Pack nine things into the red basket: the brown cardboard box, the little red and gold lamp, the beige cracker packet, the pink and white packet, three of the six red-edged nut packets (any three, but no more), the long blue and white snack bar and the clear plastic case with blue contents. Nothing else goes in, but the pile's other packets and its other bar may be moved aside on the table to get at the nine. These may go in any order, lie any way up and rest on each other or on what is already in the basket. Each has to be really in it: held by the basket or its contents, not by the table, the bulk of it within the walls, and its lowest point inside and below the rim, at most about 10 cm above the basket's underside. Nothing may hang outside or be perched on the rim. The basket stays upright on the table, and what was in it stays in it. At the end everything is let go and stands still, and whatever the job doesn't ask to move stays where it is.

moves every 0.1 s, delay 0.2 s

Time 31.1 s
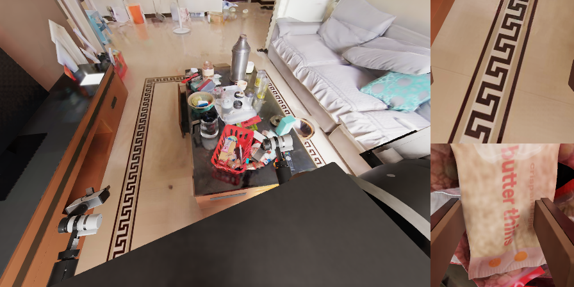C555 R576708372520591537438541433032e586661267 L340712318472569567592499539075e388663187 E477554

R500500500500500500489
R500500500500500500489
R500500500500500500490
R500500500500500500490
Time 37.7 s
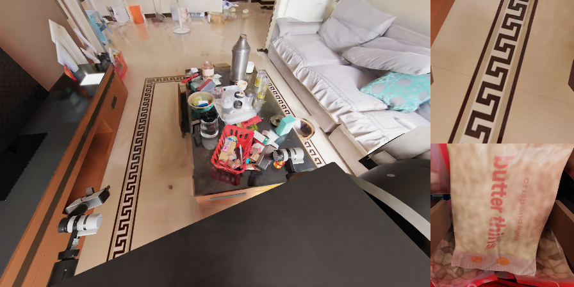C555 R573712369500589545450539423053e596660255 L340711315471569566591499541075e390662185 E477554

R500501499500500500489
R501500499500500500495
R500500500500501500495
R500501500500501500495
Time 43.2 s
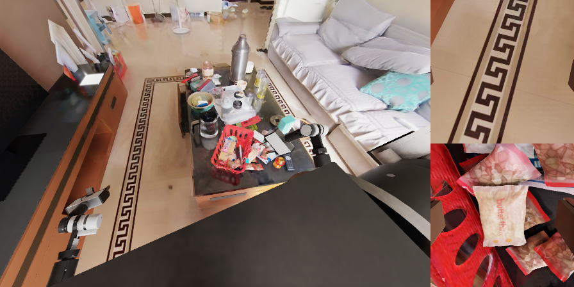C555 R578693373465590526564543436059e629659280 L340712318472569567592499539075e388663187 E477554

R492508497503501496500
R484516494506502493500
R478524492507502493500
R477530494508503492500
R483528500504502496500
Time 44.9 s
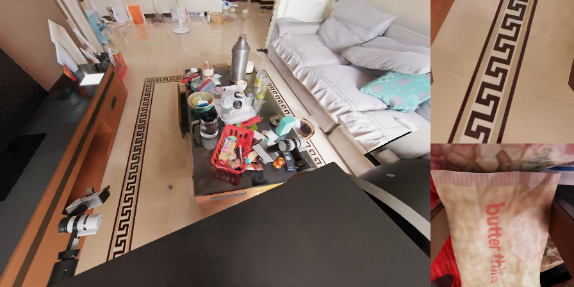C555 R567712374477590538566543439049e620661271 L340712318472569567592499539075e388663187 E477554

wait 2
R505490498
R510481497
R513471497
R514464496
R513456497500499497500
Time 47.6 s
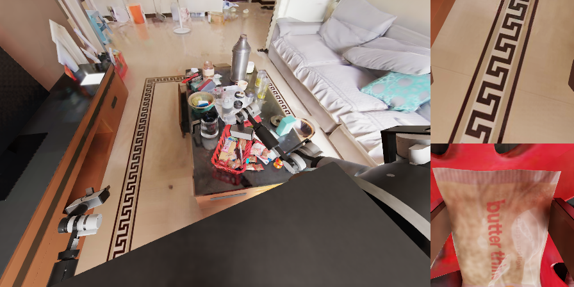C555 R552709401524595518592484463052e591648326 L340711315471569566591499541075e390662185 E477554

hold
hold
hold
hold
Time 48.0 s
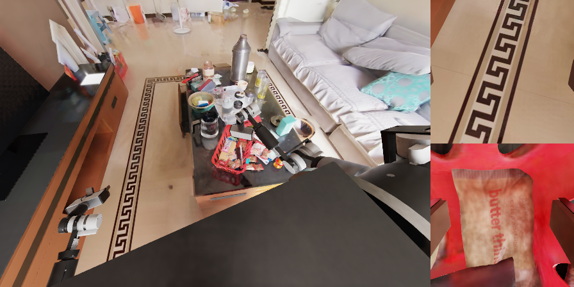C555 R552709401524595518592484463053e591648327 L340711315471569566591499541075e390662185 E477554

R497488498
R494477496
R497460497500504502500
R502447496500508503500
R521452490501510505500
R540461482500512506500
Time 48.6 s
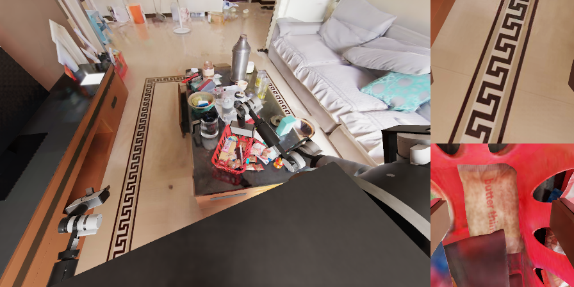C555 R551696398524596516590484459053e592647328 L340711315471569566591499541075e390662185 E477554

R552478477500511504500
R557493474500508503500
R556500473500507503500
R552504475500507503500e537512468
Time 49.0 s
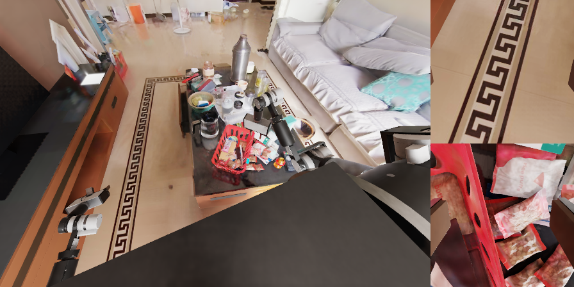C555 R569682389519597513583491446053e603649325 L340711315471569566591499541075e390662185 E477554

R537507482500507503500e523509474
R521508489500507503500
R510504495499504501500
R502501499
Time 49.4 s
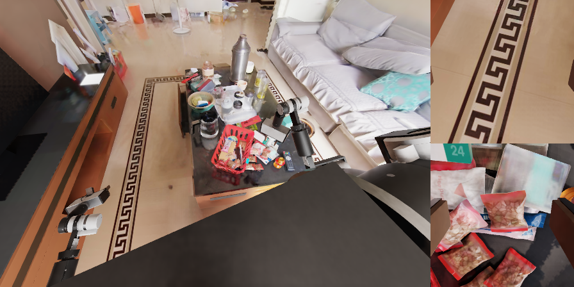C555 R588683380516598511577495437053e617653314 L340711315471569566591499541075e390662185 E477554

hold
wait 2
R496511498499498501500
R493522496498495501500
R493531495498494501500
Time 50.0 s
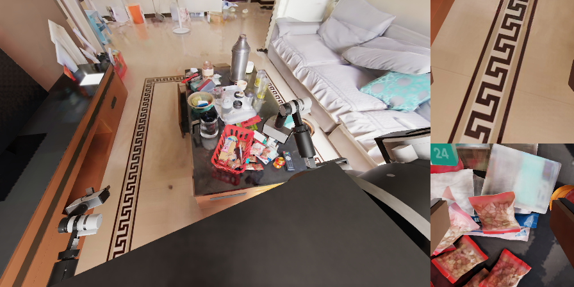C555 R590686378515598510575495434053e618655309 L340712318472569567592499539075e388663187 E477554

R494536495498494501500
R499532497498497501500
R502527500
R502520500
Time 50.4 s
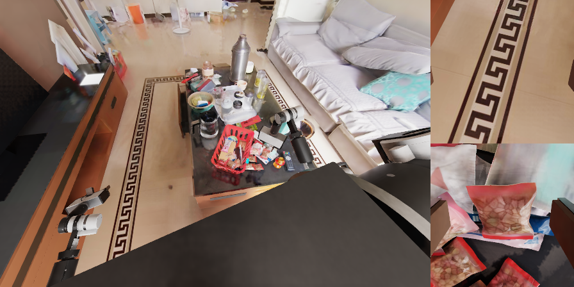C555 R587699376513599509580495441053e618657304 L340712318472569567592499539075e388663187 E477554

R502514499
R501507500500500500495
R501501499500500500495
R501500499500500500489
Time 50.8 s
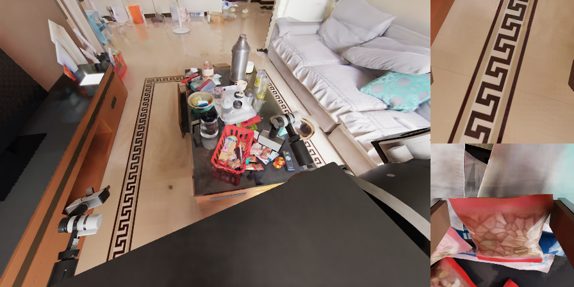C555 R588707377512599508580495441051e619657301 L340712318472569567592499539075e388663187 E477554

R500500500500500500489
R500500500500500500489
R500500500500500500495
R500500500500500500495
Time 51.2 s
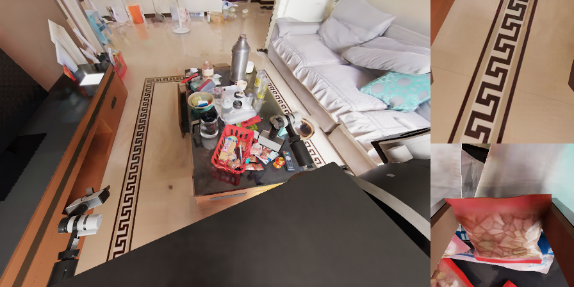C555 R588707376513599508580495441044e619658301 L340712318472569567592499539075e388663187 E477554

R500500500500500500495
R500500500500500500505
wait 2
R500489500
R500478500
R499466502500498500500
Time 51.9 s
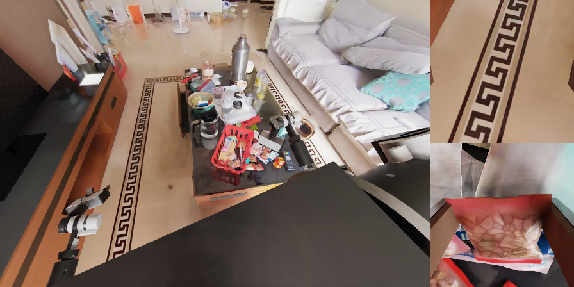C555 R588706376513599508580495441044e619657302 L340712318472569567592499539075e388663187 E477554

R499457502500497500500
R489450508501495502500
R480446513500493502500
R465460522500493502500
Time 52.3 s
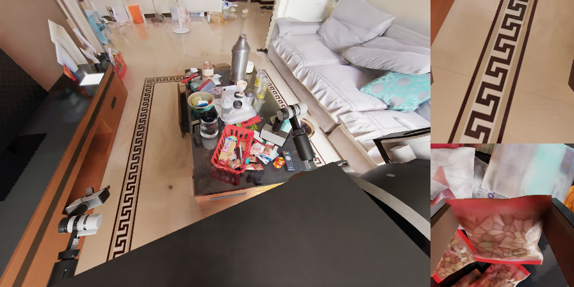C555 R587690377512599508582494444044e617655309 L340712318472569567592499539075e388663187 E477554

R452475529500493502500
R447491529500494502500
R445504530500494502500
R455524523499493502500
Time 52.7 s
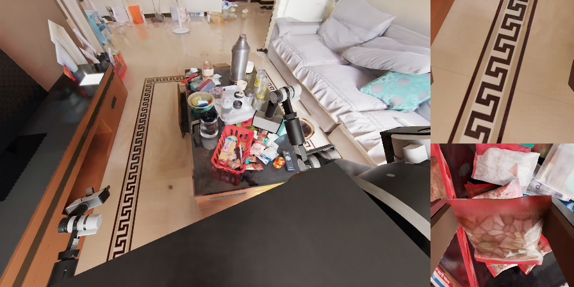C555 R571676387508599508588497452044e606649324 L340712318472569567592499539075e388663187 E477554

R464539519499493502500
R480548509499494501500
R492552502499494501500
R499544499499497500500
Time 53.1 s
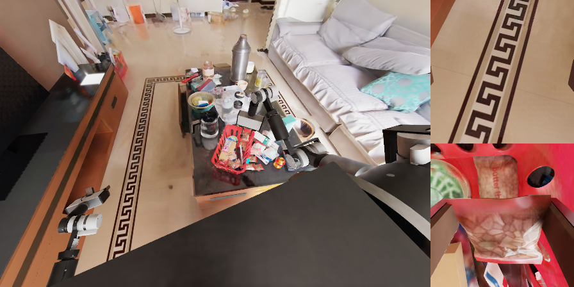C555 R552687399504600509593499463044e595646330 L340711315471569566591499541075e390662185 E477554

R501533498e497507488
R500523498e497505491
R500516498
R500508499
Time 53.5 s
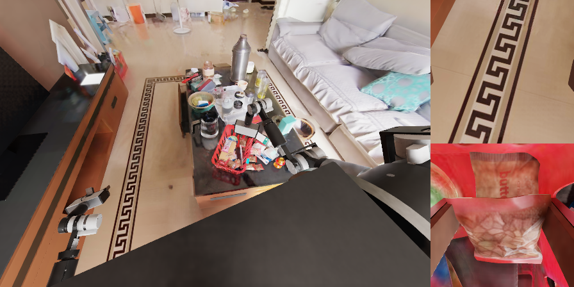C555 R551704399504600509594499467044e594649325 L340711315471569566591499541075e390662185 E477554

hold
hold
hold
R500500500500499501514
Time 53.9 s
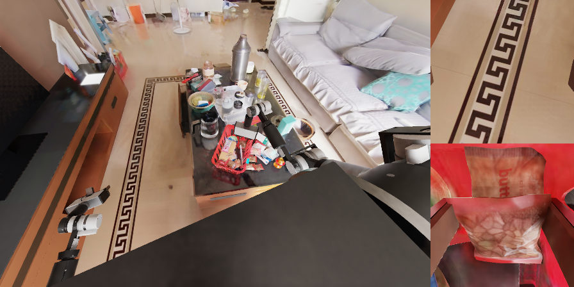C555 R550708399504600508594499467044e594649324 L340711315471569566591499541075e390662185 E477554

R500500500500499501508
hold
hold
hold
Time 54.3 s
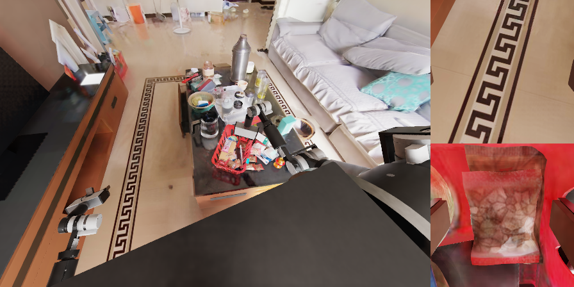C555 R550708399503600508595500467052e595649324 L340711315471569566591499541075e390662185 E477554

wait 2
R500489499
R500479498
R500468500503509502500
R500460500505519504500
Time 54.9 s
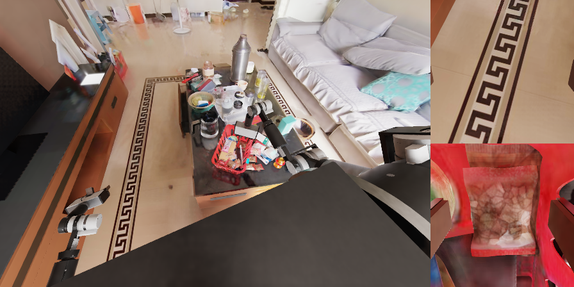C555 R550704398503600508595500468052e595649324 L340711315471569566591499541075e390662185 E477554

R505463494507524506500
R509465490509529508500
R517474481509530508500
R523482475509530508500
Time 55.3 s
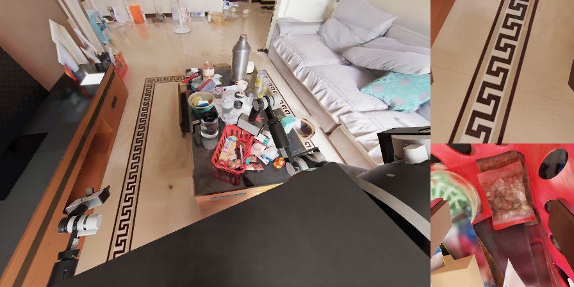C555 R552688396499599517580511440052e594651320 L340711315471569566591499541075e390662185 E477554

R530491467508529507500
R535498460508528507500
R534506461508529508500
R532513464508530508500
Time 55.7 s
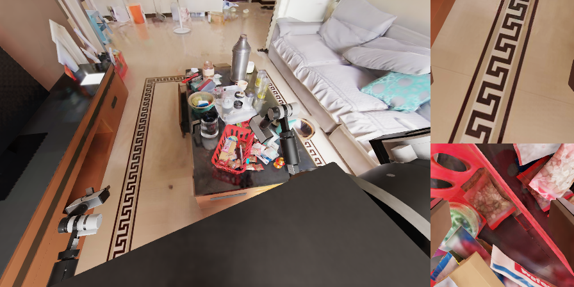C555 R563681384499595531542529414052e597658301 L340711315471569566591499541075e390662185 E477554

R522519473507528507500e495504434
R513522482506525506500e487499445
R506518490504517504500
R502513495502510503500
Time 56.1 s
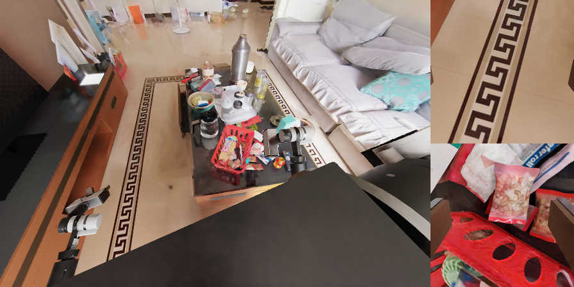C555 R575686372505590543498543410052e598662274 L340711315471569566591499541075e390662185 E477554

R501506498501505501500
R500502499
hold
hold
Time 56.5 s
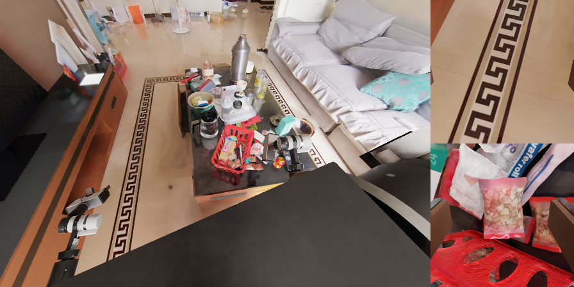C555 R577691369509589545483546413052e594662263 L340712318472569567592499539075e388663187 E477554

hold
R493510505502500501500
R487519510503499502500
R485528513502499502500
R485533517503499501500
R492530514
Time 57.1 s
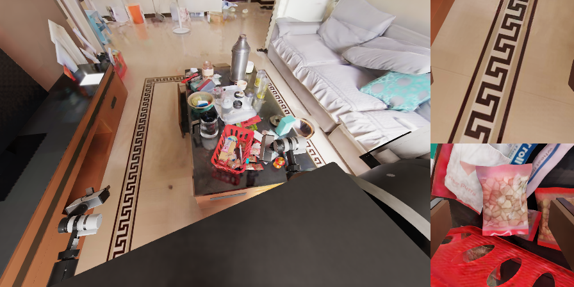C555 R573697373507587548483549414052e594662262 L340712318472569567592499539075e388663187 E477554

R499526512
R501518510
R501513506
R500506503500500500495
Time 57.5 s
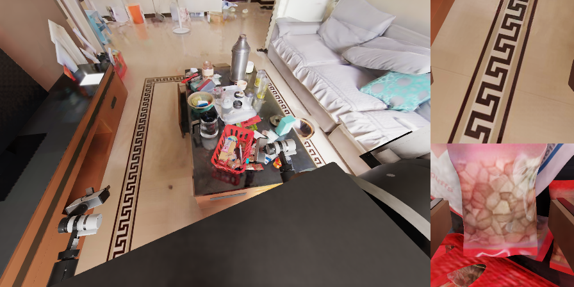C555 R570709379506586550483550415051e594662263 L340712318472569567592499539075e388663187 E477554

R500501501500500500495
R500500500500501500489
R500500500500501500489
R500500500500500501489
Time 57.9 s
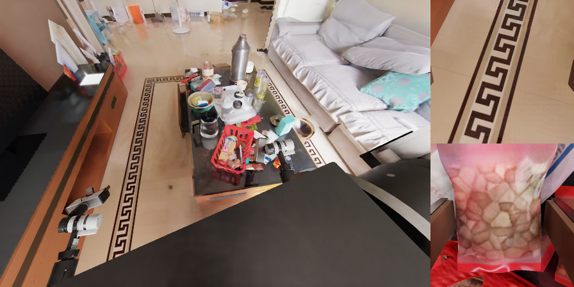C555 R571711380506586550483550415045e594662264 L340712318472569567592499539075e388663187 E477554

R500500500500500501495
R500500500500500500495
R500500500500500499495
R500500500500500500505
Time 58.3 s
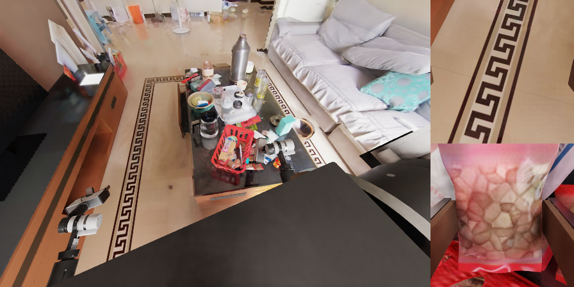C555 R571711380506586550482550415043e594662264 L340712318472569567592499539075e388663187 E477554

hold
hold
hold
hold
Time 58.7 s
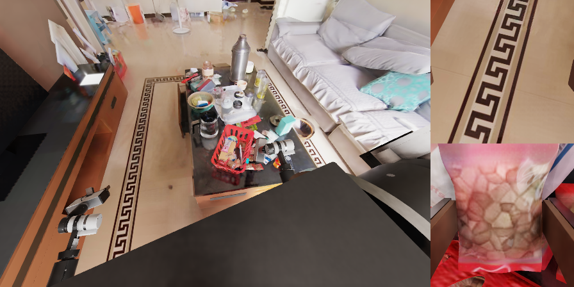C555 R570711380506586550482550415043e594662264 L340712318472569567592499539075e388663187 E477554

R506492498
R511483496
R511474497498495498500
R509467497497491498500
R505455500495484496500
R501445502493477494500
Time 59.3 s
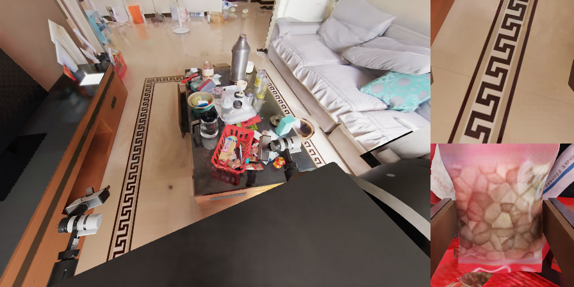C555 R574703378505588548487548413043e597662268 L340712318472569567592499539075e388663187 E477554

R492446509493473494500
R485452514492471494500
R472467523491472494500e486484574
R460481530491472493500e476479569
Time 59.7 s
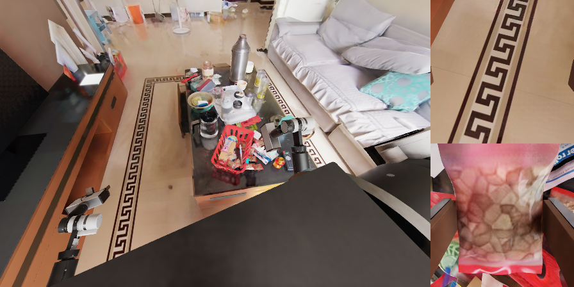C555 R573681379496593536525536410043e602661289 L340712318472569567592499539075e388663187 E477554

R458498529491471493500
R460512528491471494500
R473529519491472494500
R485542511491472493500
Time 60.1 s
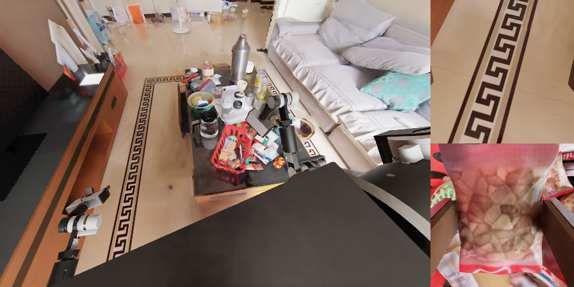C555 R556677390494598519566518427043e596653316 L340712318472569567592499539075e388663187 E477554

R494547503491475493500
R500548500492478494500
R501538499495487497500
R501528499498496499500
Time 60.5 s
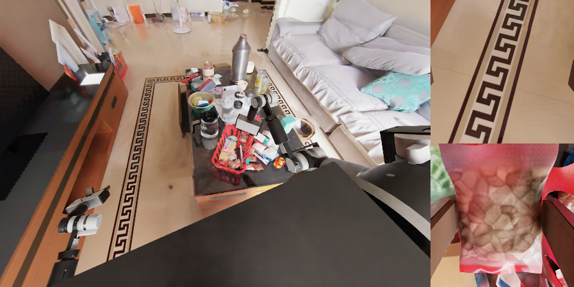C555 R549695395499600503592502460043e594648327 L340711315471569566591499541075e390662185 E477554

R500520499
R500514499
R500507499
R500502499
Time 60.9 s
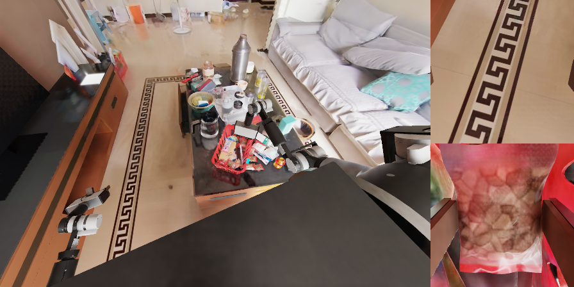C555 R549707396500600500595500468043e594648327 L340711315471569566591499541075e390662185 E477554

hold
hold
R500500500500500500514
R500500500500500500508
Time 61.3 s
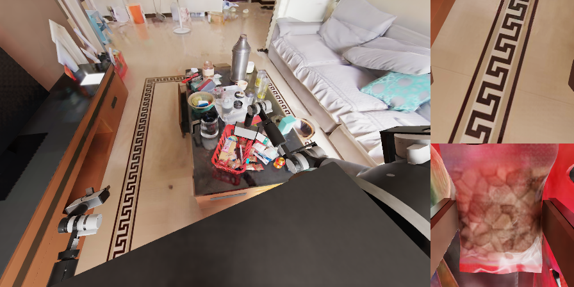C555 R549708395500600500595500468043e594648326 L340711315471569566591499541075e390662185 E477554

hold
hold
hold
hold
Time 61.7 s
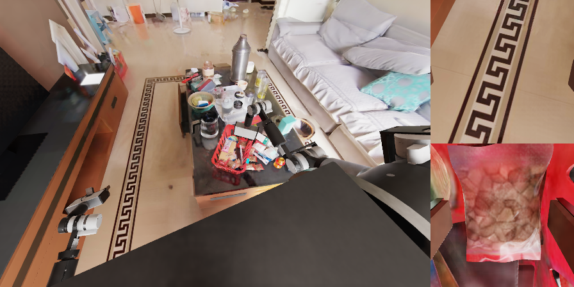C555 R549708395500600500595500468051e594648326 L340711315471569566591499541075e390662185 E477554

hold
R500489500
R500477500
R500470502507509498500
R500467503514518496500
R500469499517522495500
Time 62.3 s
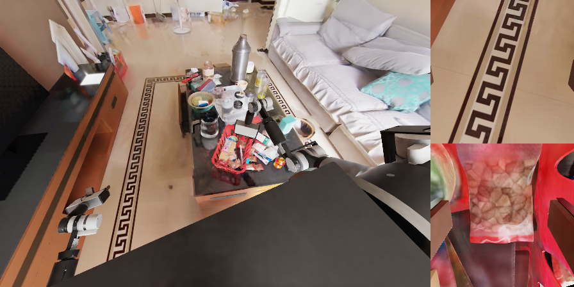C555 R549701395501600502594499465051e594648326 L340711315471569566591499541075e390662185 E477554

R500470497519525495500
R501473493520526494500
R501476490520526494500
R500480486520526495524
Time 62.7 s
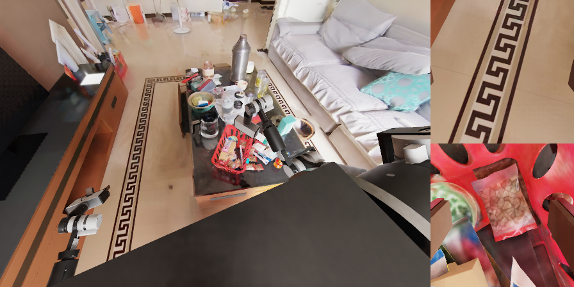C555 R550687395515595526575506434051e590651320 L340711315471569566591499541075e390662185 E477554

R500483482519526494524
R501487477519525494506
R501490474520525495500
R501494471520525494500
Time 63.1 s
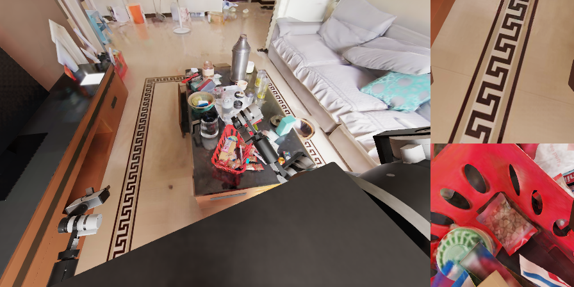C555 R552678388539581543543525413074e582654310 L340711315471569566591499541075e390662185 E477554

R502497468519526494500e475501474
R502501468519526494500e475499477
R502504470520525494500
R502508474520525494500
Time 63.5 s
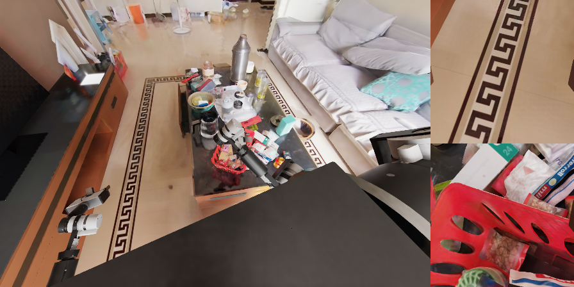C555 R554676376565562544510550414074e572655301 L340711315471569566591499541075e390662185 E477554

R502511476519526494500
R501515480519526494500
R501517484519526494500
R500500500500500500500
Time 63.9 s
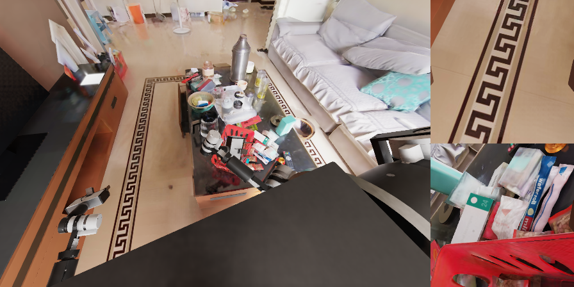C555 R555679365584544531486573433074e562652297 L340711315471569566591499541075e390662185 E477554

R500500500500500500500 L500504501
R504503497504505499500 L500502500
hold
hold
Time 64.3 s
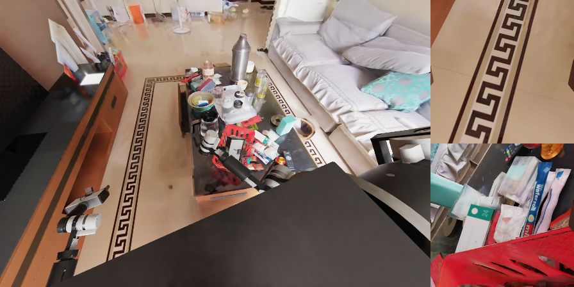C555 R556678366587541527483577438074e559649299 L340709319471569566592499540075e389660189 E477554

hold
R499491501
R499481501
R508482500495495506495
R517486497489490512495
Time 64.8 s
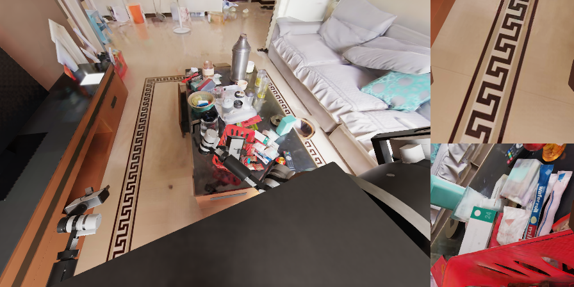C555 R556675366587541526482577438074e560650299 L340709319471569566592499540075e389660189 E477554

R526494493486486515489e542518493
R531500492484483518489e548518493
R530504493483483519493
R527509493483484518500
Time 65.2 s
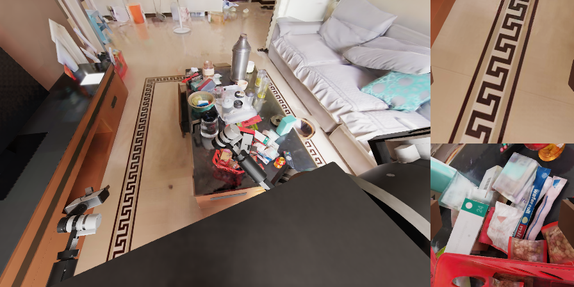C555 R564670364571563531481560422061e572655296 L340709319471569566592499540075e389660189 E477554

R523516493483484518500
R519521493483483519500
R515526494482483519500
R512531495482484519500
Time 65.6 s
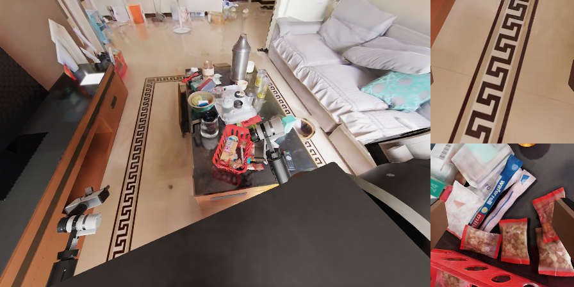C555 R574675361540588526492532406056e588659291 L340709319471569567592499540075e389660189 E477554

R511530495484486517500
R510528495486487515500
R506519497490491510500
R504512498494495506500
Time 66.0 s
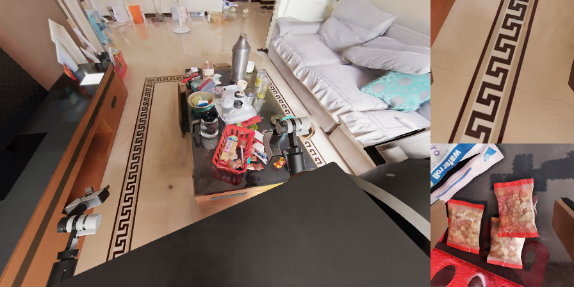C555 R578688358509599508511507401056e598660288 L340709319471569566592499540075e389660189 E477554

R502506499497497503500
R501502499
R500500500
hold
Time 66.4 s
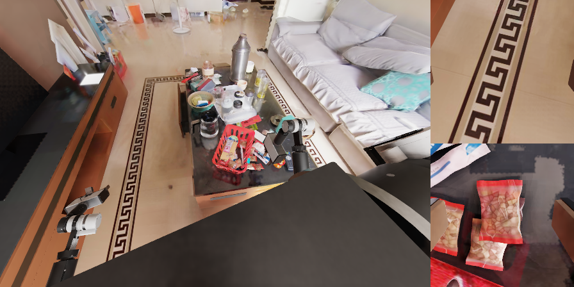C555 R580692357500600500518500402056e602660289 L340709319471569566592499540075e389660189 E477554

R493510502495499503500
R486519503490499505500
R484526501489499505500
R483532500489499506500
R489529498494499504500
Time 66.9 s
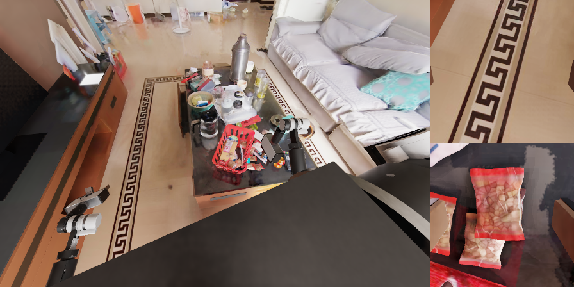C555 R576698358495599490520491402056e599659292 L340709319471569566592499540075e389660189 E477554

R495525496
R498519495
R499513497
R500507499499500499495
